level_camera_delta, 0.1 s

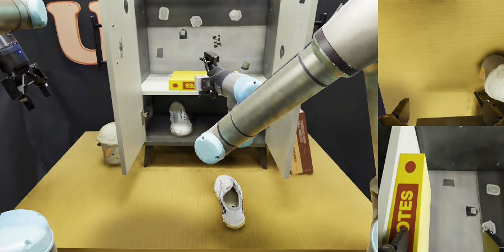R 41 196 937, -37 -1 93, 0 -100 -1, 88. L -455 243 771, 34 94 8, 6 -10 99, 87. Camera 591, -1 40 92, 100 2 0

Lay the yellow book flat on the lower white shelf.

R500498511500500500499 L500500500500500500501
